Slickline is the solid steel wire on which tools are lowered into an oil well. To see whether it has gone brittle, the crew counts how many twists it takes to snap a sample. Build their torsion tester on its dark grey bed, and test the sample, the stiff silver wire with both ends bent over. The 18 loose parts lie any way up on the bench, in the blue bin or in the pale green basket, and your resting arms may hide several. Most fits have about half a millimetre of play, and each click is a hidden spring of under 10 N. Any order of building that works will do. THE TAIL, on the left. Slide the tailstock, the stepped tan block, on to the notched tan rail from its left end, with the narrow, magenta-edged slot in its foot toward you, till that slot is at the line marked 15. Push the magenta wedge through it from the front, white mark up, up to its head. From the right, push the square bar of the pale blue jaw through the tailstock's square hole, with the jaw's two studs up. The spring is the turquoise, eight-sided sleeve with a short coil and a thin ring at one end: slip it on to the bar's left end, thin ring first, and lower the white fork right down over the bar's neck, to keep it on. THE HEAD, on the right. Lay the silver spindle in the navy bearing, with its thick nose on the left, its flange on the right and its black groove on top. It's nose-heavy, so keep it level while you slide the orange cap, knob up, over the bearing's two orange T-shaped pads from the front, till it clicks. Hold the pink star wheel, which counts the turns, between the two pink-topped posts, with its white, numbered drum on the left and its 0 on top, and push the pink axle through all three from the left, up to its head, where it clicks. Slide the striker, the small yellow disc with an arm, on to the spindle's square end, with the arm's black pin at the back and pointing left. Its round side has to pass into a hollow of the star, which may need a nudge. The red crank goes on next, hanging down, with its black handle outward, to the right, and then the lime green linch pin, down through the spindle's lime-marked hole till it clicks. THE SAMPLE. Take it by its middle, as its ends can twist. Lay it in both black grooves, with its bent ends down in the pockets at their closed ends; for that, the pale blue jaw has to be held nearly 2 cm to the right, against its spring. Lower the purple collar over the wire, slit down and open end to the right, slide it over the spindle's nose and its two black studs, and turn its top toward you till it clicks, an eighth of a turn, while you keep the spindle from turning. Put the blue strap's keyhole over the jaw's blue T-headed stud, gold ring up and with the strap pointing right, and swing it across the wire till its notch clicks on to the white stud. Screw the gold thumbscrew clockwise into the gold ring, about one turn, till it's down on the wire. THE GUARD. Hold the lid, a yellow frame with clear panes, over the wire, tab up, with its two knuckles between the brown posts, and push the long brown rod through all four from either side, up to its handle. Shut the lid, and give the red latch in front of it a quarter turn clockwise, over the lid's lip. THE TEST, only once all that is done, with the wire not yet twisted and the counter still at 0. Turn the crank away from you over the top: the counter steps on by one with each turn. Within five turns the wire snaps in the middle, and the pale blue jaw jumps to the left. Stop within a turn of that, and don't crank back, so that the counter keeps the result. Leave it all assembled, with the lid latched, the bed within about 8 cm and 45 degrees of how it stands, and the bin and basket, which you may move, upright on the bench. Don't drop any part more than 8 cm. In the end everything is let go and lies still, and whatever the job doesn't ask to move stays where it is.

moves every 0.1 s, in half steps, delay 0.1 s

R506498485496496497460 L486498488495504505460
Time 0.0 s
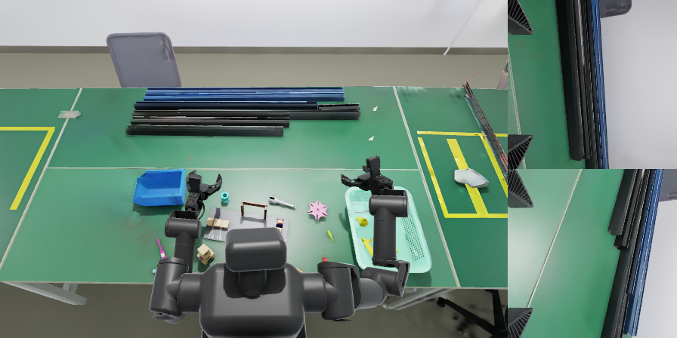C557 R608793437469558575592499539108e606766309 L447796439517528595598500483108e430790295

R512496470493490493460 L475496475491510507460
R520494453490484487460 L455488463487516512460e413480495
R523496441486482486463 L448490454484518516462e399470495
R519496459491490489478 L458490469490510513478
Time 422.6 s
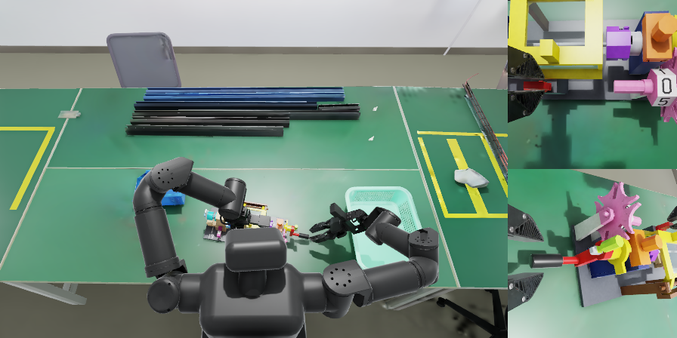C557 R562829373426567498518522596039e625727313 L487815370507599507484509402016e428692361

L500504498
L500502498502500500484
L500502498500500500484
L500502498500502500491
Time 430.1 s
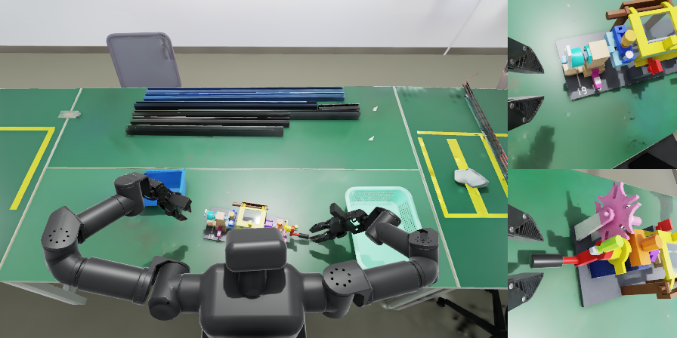C557 R562829373426567498518522596039e625727313 L426794381532595501466512407029e371700310

L409480530486438488500e481574446
L425482526491450489500e492534469
L441484524495460489500
L445488515493468495500
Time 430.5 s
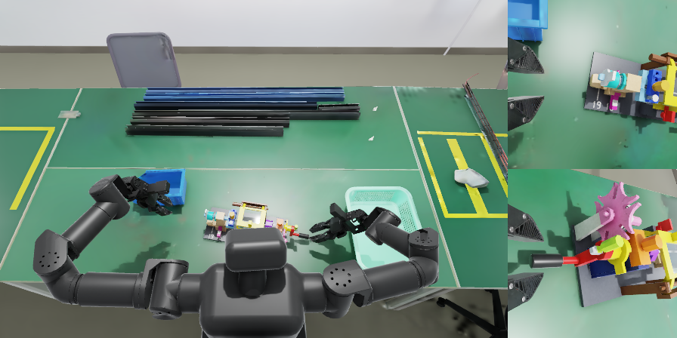C557 R562829373426567498518522596039e625727313 L409791386539592506505504400029e367710300

L453492512494472497500
L469494508496480497500
L473496508498484498500
L486498504498492500500
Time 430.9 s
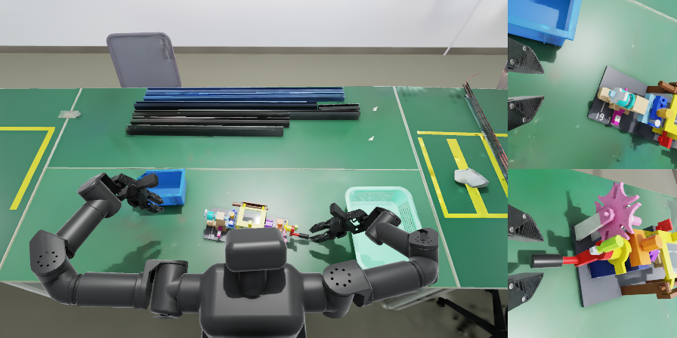C557 R562829373426567498518522596039e625727313 L401789388541591510523500403029e367707300

L494500501
hold
hold
hold
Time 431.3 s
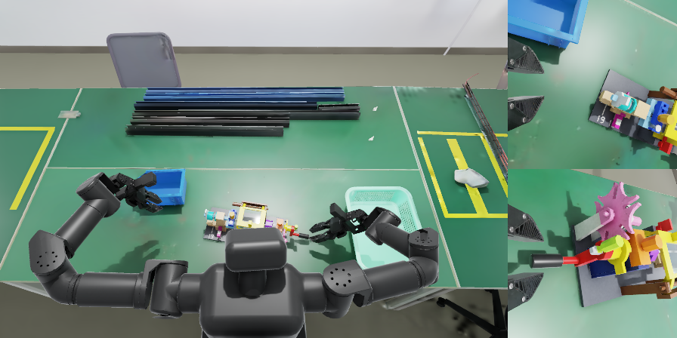C557 R562829373426567498518522596039e625727313 L400789388540591510525499403029e368706300

hold
R490508499
R480518501500502500500
R486514498
R487512496
R486514498
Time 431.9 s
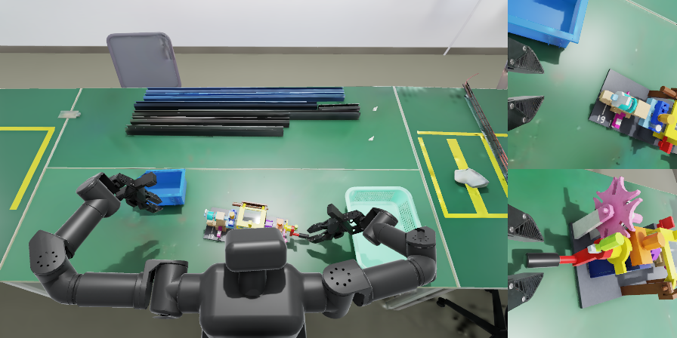C557 R559832373426567499518522596039e624728314 L400789388540591510525499403029e367706300

R483514496
R487512496
R492508497
R492510497
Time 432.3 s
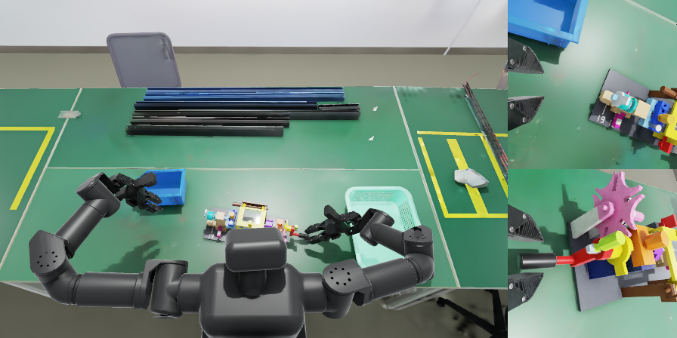C557 R557834373426567499518522596039e623729316 L400789388540591510525499403029e367707300

R490510499
R488510500
R494506499
R498504498
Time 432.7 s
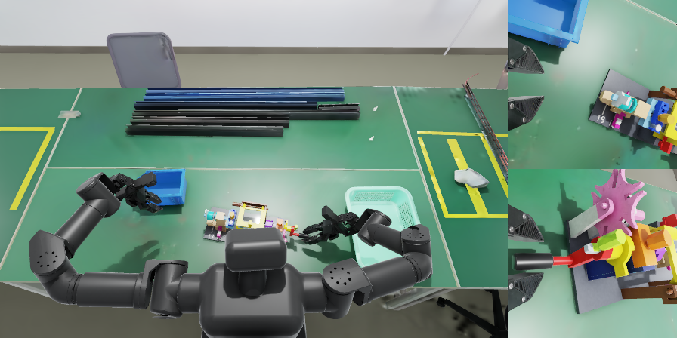C557 R555836373426567498518522596039e623730317 L400789388540591510525499403029e367707300

hold
R500500500500500502461
R500500500500500502461
R502502498500500500472
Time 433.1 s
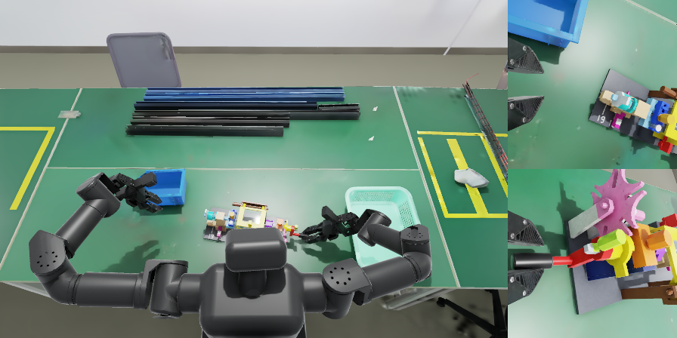C557 R555836373426567499518522596024e623730317 L400789388540591510525499403029e367707300

R500502498500500500480
R500502498500500500480
R500502498500500500480
R500500498
hold
R500500500
R502500500
hold
R499498494
R498494486
R497492476
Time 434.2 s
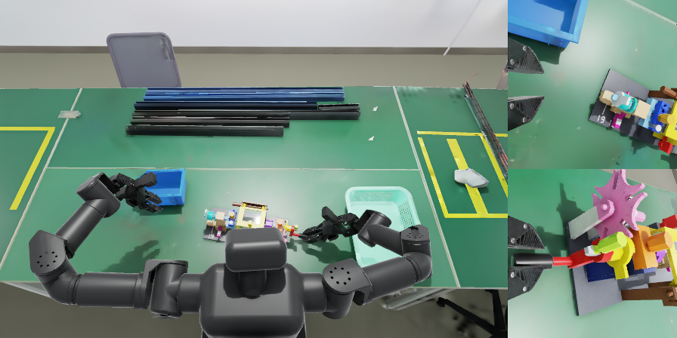C557 R554836372426567499518522596021e623730316 L400789388540591510525499403029e367707300

R496490472
R496480466
R495472462
R495464464
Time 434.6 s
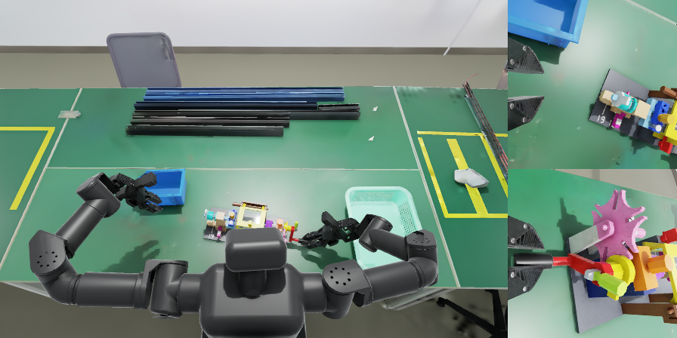C557 R553833365426567498518523596021e625728311 L400789388540591510525499403029e367707300

R496460470
R497452480
R496448486
R498444496
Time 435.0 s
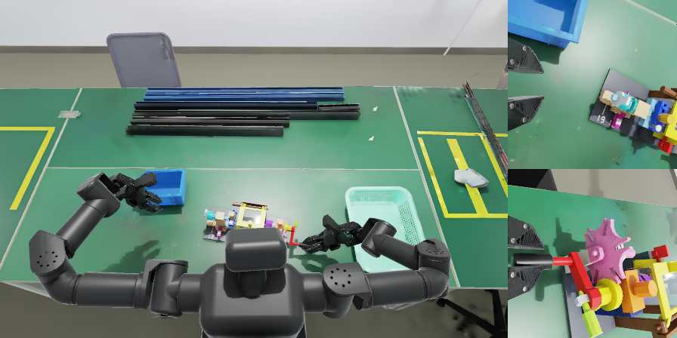C557 R553826358426567498518523596021e628723302 L400789388540591510525499403029e367707300

R499444504
R500444514
R501444522
R502446532
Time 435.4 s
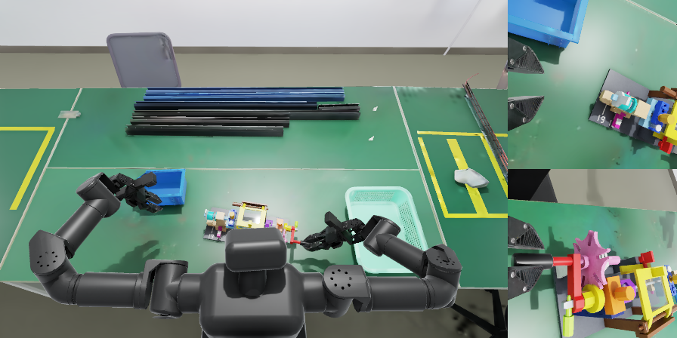C557 R553816358426567498518523596021e629720296 L400789388540591510525499403029e367707300

R503450540
R504456548
R505460556
R506470562
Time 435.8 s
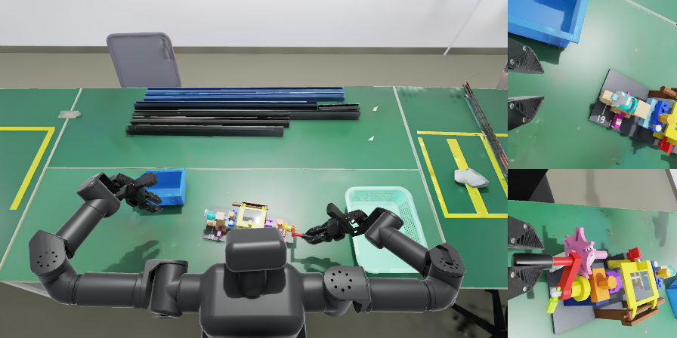C557 R554809363426567497518524595021e629719297 L400789388540591510525499403029e367707300

R505478568
R504492566
R506502560
R504512550
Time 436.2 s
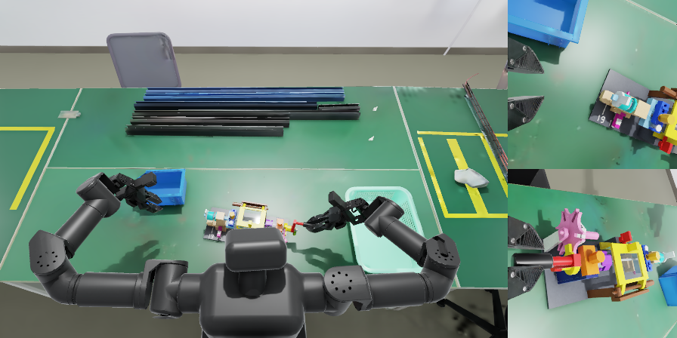C557 R556806375426567499519522596021e628720303 L400789388540591510525499403029e367707300

R502520546
R501528540
R501534536
R499540526e486530532
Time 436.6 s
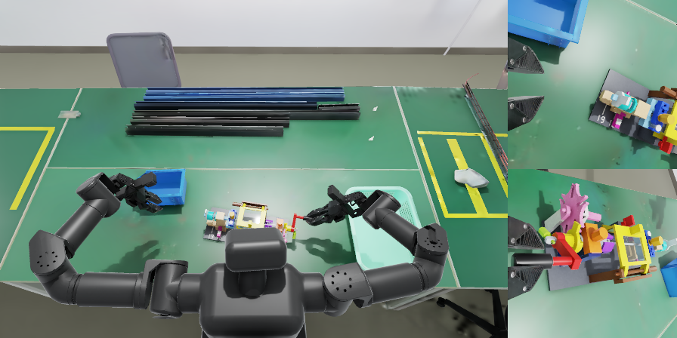C557 R557811384426567499518522596021e626722312 L400789388540591510525499403029e367707300

R499544520e485532526
R497548510
R497550504
R495548495
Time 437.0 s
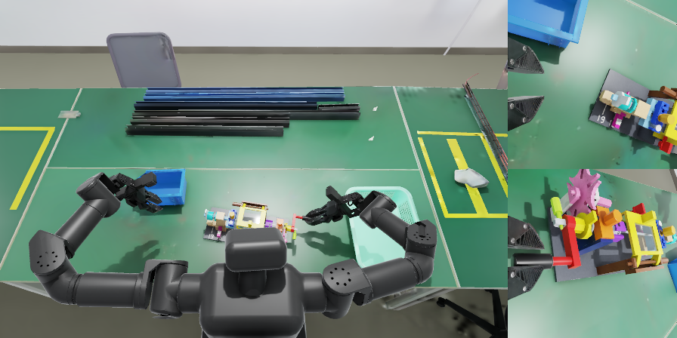C557 R558820387426567499518522596021e623727318 L400789388540591510525499403029e367707300

R495548489
R493544479
R492540473
R491532465
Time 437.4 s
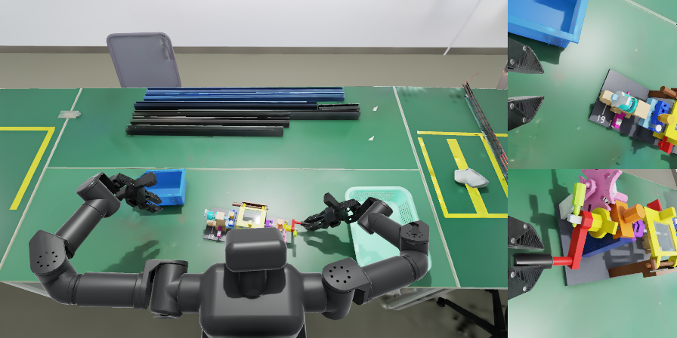C557 R557830384426567499518522596021e621731319 L400789388540591510525499403029e367707300

R491528459
R490518457
R493510461
R494504469
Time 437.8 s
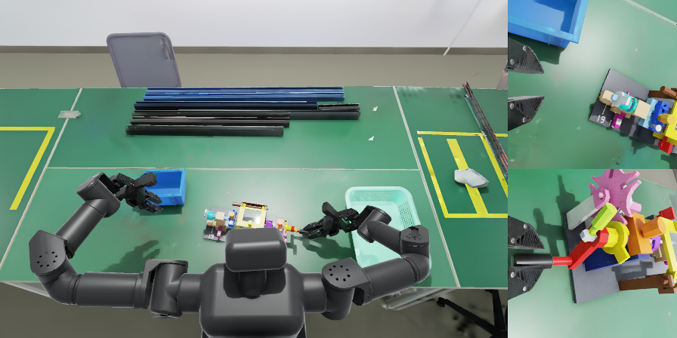C557 R555835376426567499518522596021e622732317 L400789388540591510525499403029e367707300

R495500474
R495498478
R496496482
R496496484
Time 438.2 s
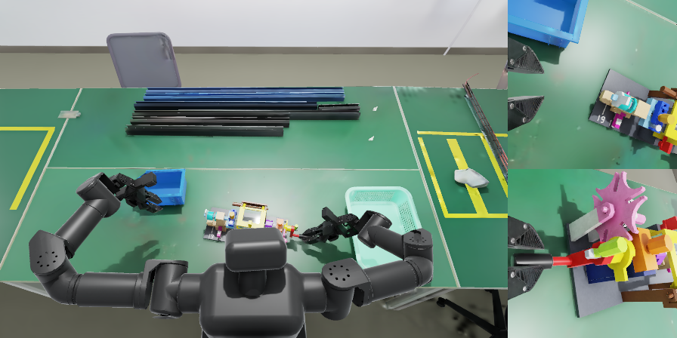C557 R555835371426567499518522596021e624731314 L400789388540591510525499403029e367707300

R497496490
R497496490
R497494490
R497494490
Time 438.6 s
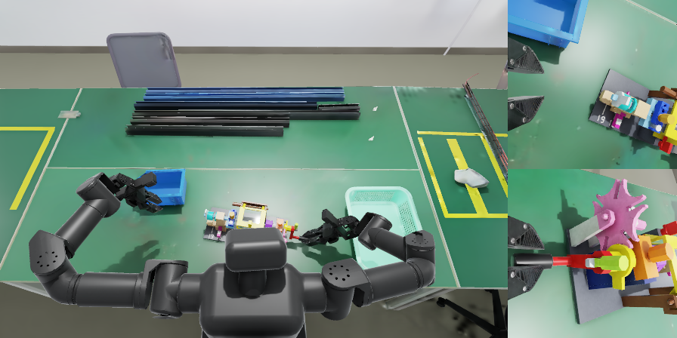C557 R554835369426567499518522596021e624730312 L400789388540591510525499403029e367707300

R499496496
R500498500
hold
hold
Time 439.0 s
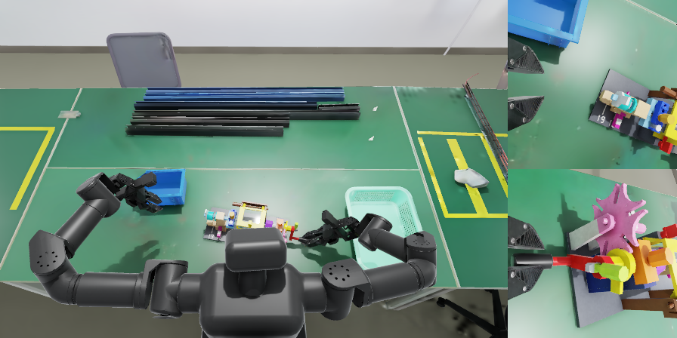C557 R554835368426567499518522596020e625730311 L400789388540591510525499403029e367707300

R499494494
R498492486
R497486480
R497480476
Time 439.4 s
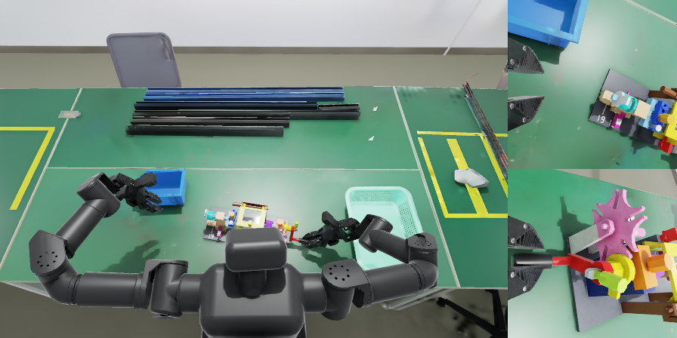C557 R554834366426567498518522596021e625729310 L400789388540591510525499403029e367707300

R496470472
R494462470
R495454478
R496450484
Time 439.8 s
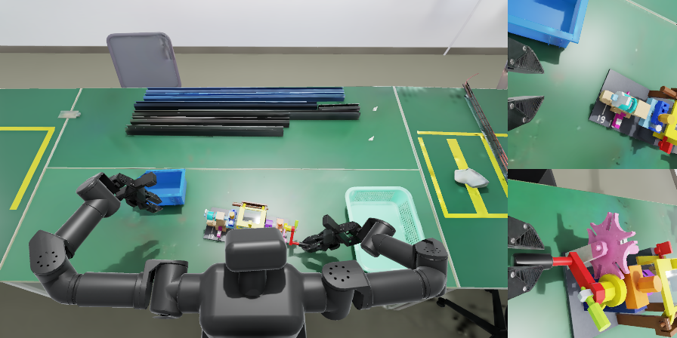C557 R553828360426567498518523596021e628725303 L400789388540591510525499403029e367707300

R497446494
R498444502
R500444512
R501446520
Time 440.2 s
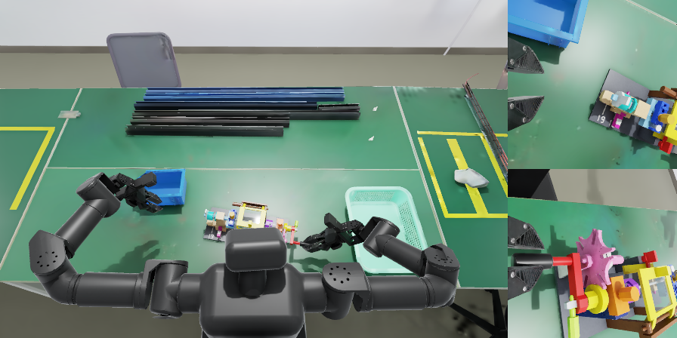C557 R553818358426567498518523596021e629721297 L400789388540591510525499403029e367707300

R502450530
R503452538
R506458546
R507462554
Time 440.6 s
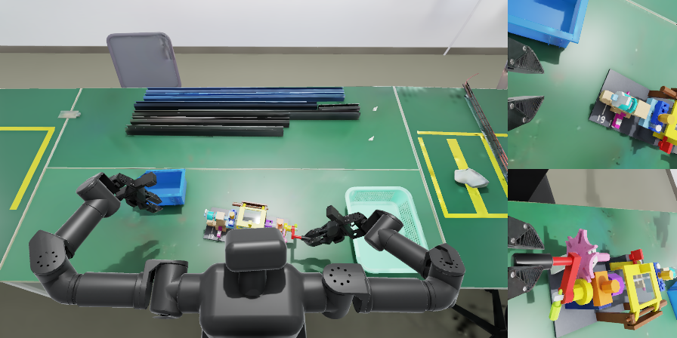C557 R553810362426567497518524595021e629719296 L400789388540591510525499403029e367707300

R505472558
R506480564
R508492561
R508502560
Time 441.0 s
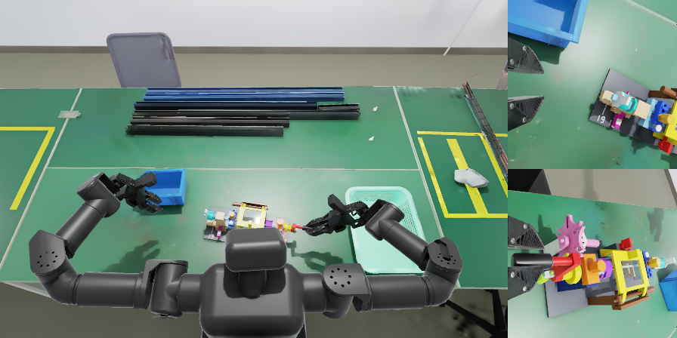C557 R555806372425567498518523596020e628720301 L400789388540591510525499403029e367707300

R507514554
R504520550
R503530542
R503534536
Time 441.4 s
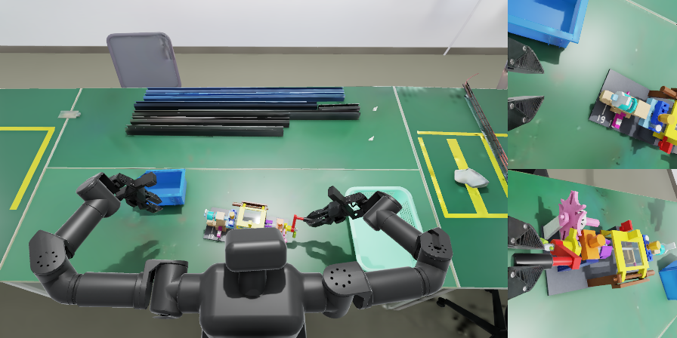C557 R557809382426567499518522596021e626723309 L400789388540591510525499403029e367707300

R502540528
R501544522
R500550512e486534520
R499552506e488536516
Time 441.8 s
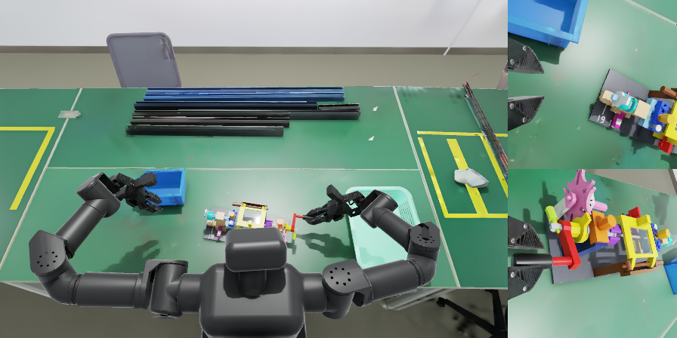C557 R558817387426567499518522596020e624727316 L400789388540591510525499403029e367707300

R497550494
R496550488
R495546478
R492544471
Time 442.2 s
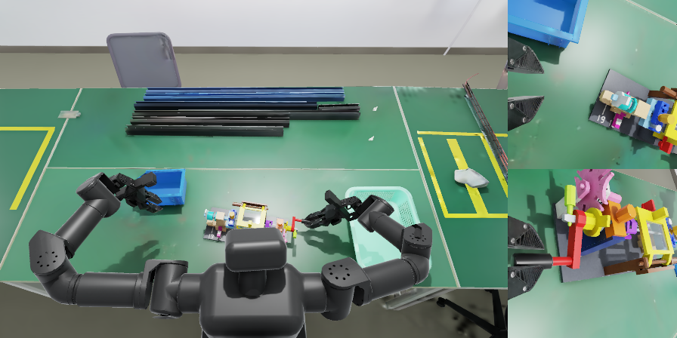C557 R557827386426567499518522596020e622732317 L400789388540591510525499403029e367707300

R491536463
R491532459
R492520457
R493512461
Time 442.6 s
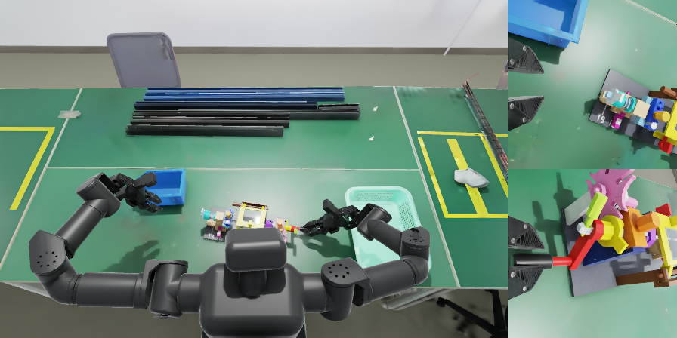C557 R556834378426567499518522596020e622734315 L400789388540591510525499403029e367707300

R494508467
R494502472
R495500476
R496498482
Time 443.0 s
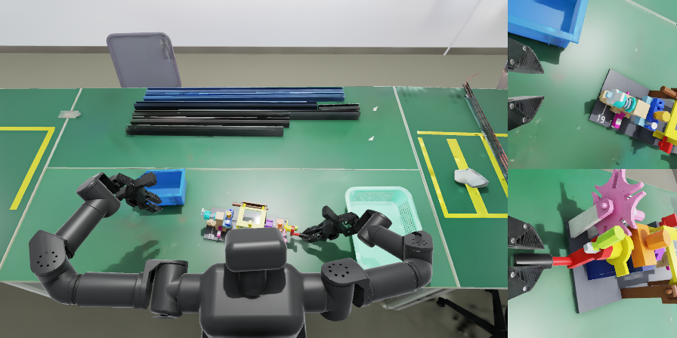C557 R555835373426567499518522596021e623733313 L400789388540591510525499403029e367707300

R496498484
R496498488
R496496488
R496496488
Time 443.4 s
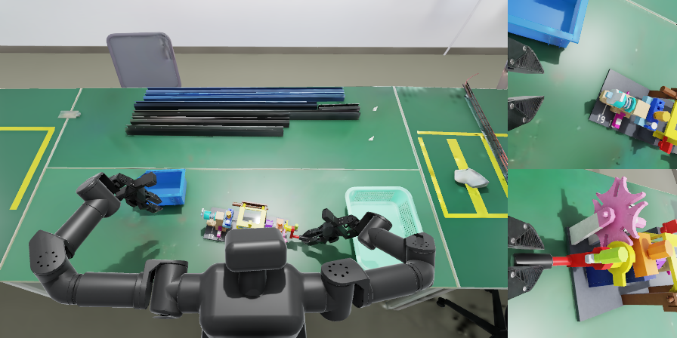C557 R554835370426567499518522596021e624732311 L400789388540591510525499403029e367707300

R497496490
R499498494
hold
hold
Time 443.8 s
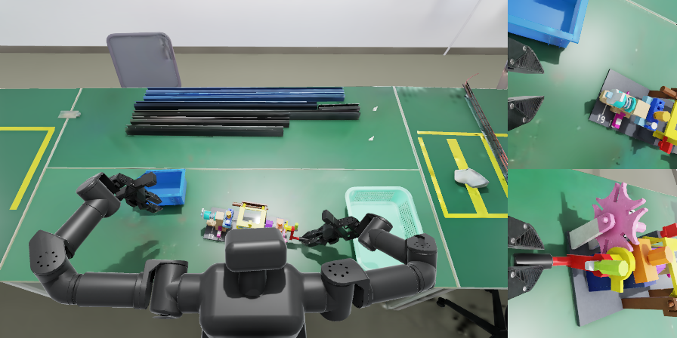C557 R554835368426567499518522596021e625731310 L400789388540591510525499403029e367707300

hold
R512488500500500500518
R524478501500500500518
R531474506500502498516
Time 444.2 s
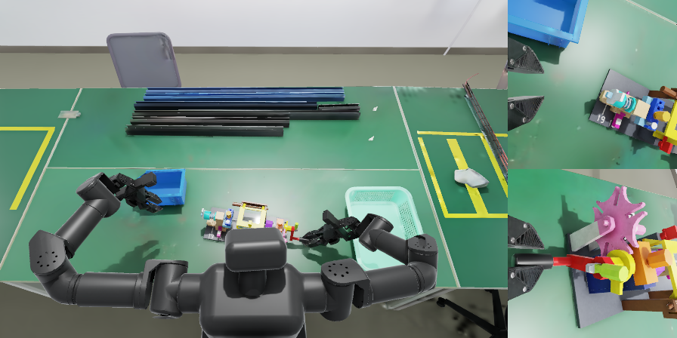C557 R556834367426567498518523596026e625731309 L400789388540591510525499403029e367707300

R523474509502500500507
R519476510
R521478509
R513484510
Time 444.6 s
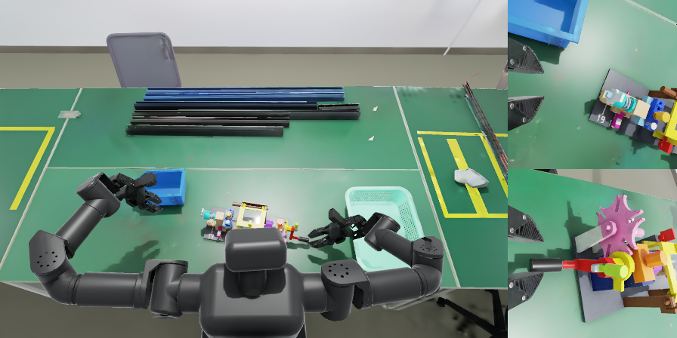C557 R561829367426567497518523596037e626728307 L400789388540591510525499403029e367707300

R505492509
R499494506
R499496506
R499496506
R499496506
R499496506
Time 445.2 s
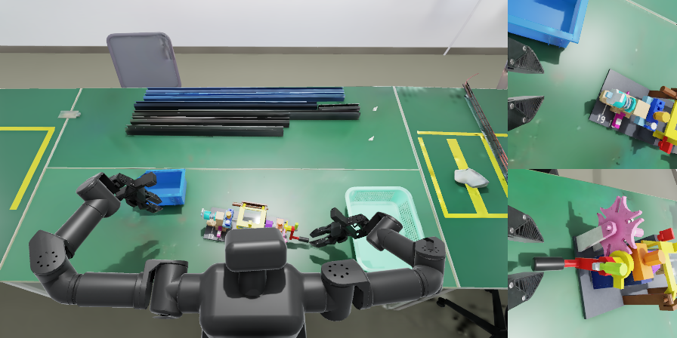C557 R562829368426567498518523596037e627727306 L400789388540591510525499403029e367707300

R499498504
hold
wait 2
R488510502504502501500
R478520503506502501500
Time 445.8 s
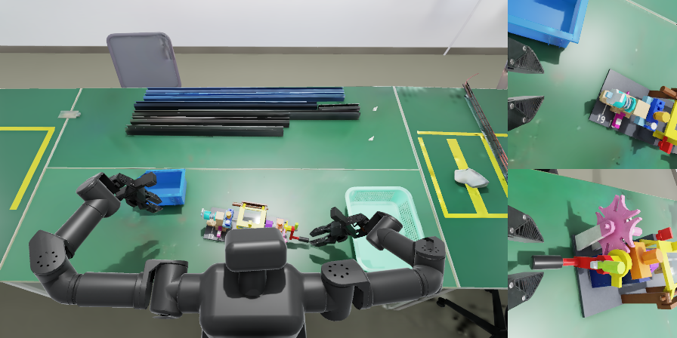C557 R561828369426567499518521596037e626728306 L400789388540591510525499403029e367707300

R483522492
R485520492
R487518496
R485518492
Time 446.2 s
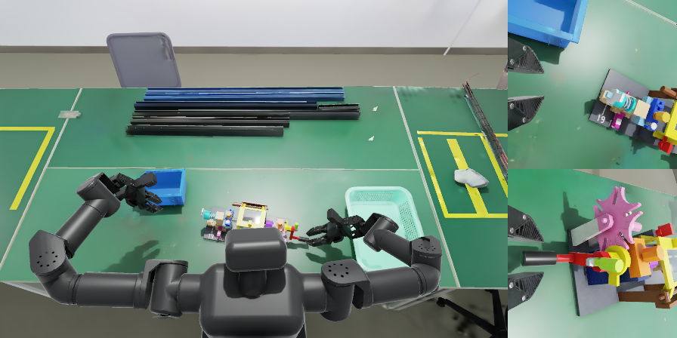C557 R558831370425566501519519596037e626729308 L400789388540591510525499403029e367707300

R489516493
R493514493
R493514493
R491516493
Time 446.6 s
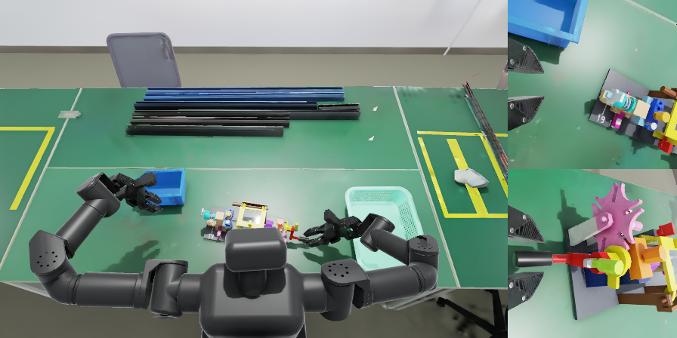C557 R555833370425566501519519596037e625731309 L400789388540591510525499403029e367707300

R489516493
R495512493
R499508492
R503506494
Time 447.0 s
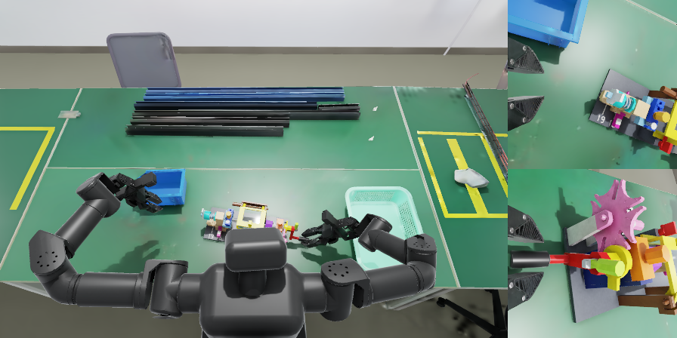C557 R553835370425566501519519596037e625732310 L400789388540591510525499403029e367707300

R501506494498500500462
R501506494498500500462
R501504492498500500472
R501502494500500500480
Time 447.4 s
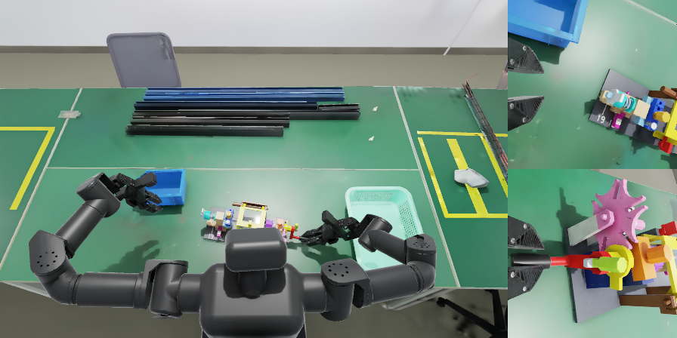C557 R554835370425566501519519596021e625732310 L400789388540591510525499403029e367707300

R501502494500500500480
R501502496500500500480
hold
hold
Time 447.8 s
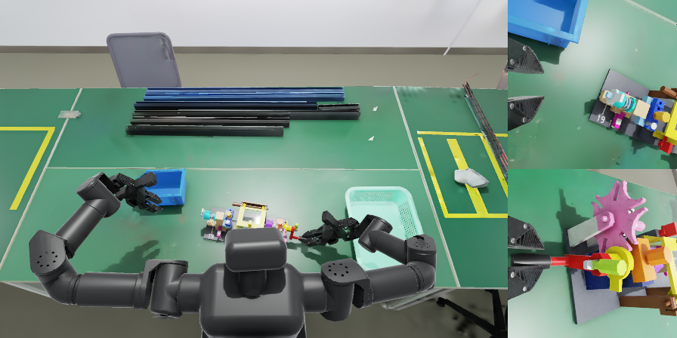C557 R554835369425566501519519596021e625732310 L400789388540591510525499403029e367707300

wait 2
R499496494
R498492488
R497486480
R497480474
R494470470
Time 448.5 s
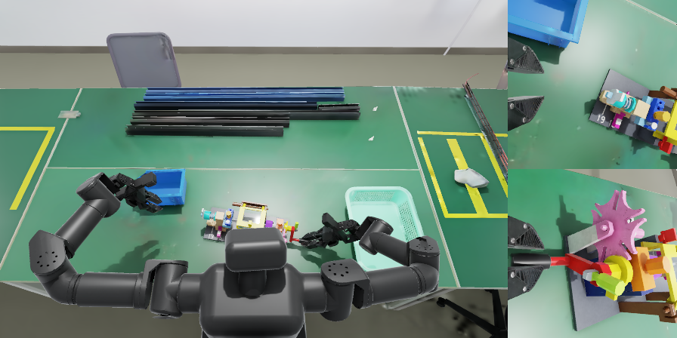C557 R553833365425566501519520596021e626730307 L400789388540591510525499403029e367707300

R494462469
R495454476
R498450482
R499446492
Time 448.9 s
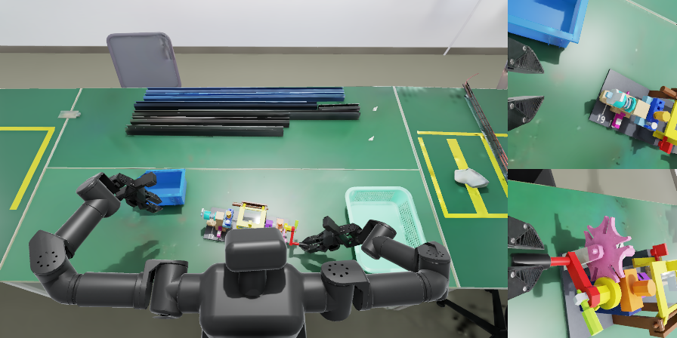C557 R552826359425566501519520596021e628725301 L400789388540591510525499403029e367707300

R500442500
R502442512
R503444520
R504448530
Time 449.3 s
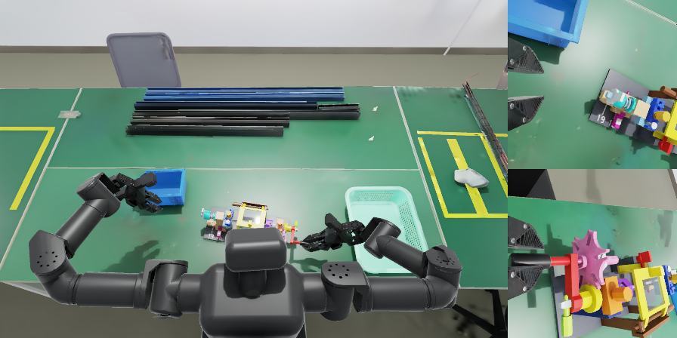C557 R552817358425566500518521596021e629720296 L400789388540591510525499403029e367707300

R505450540
R506456550
R507460556
R508470563
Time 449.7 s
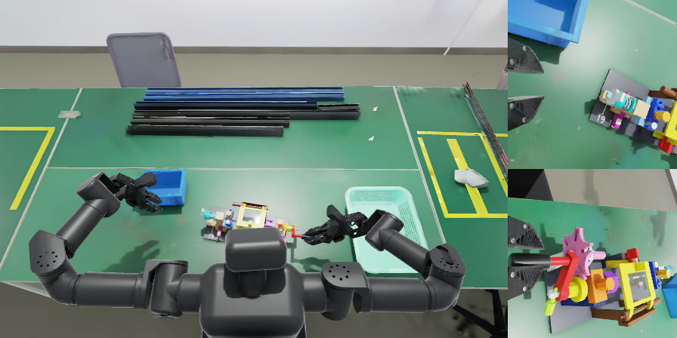C557 R553809363425566499518522596021e629718296 L400789388540591510525499403029e367707300

R511476569
R509488569
R506498566
R505510558
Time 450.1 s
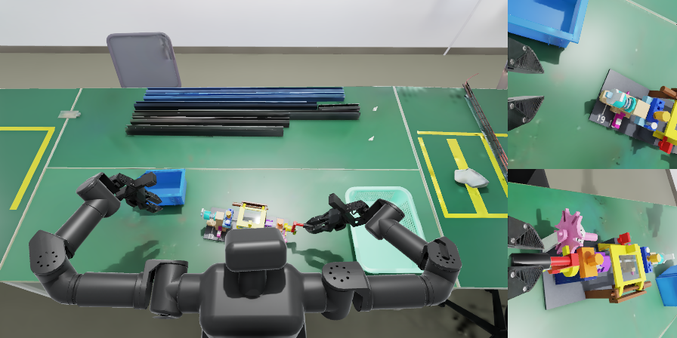C557 R555806374425566501519520596021e628720301 L400789388540591510525499403029e367707300

R505518552
R504526546
R503532540
R500540530
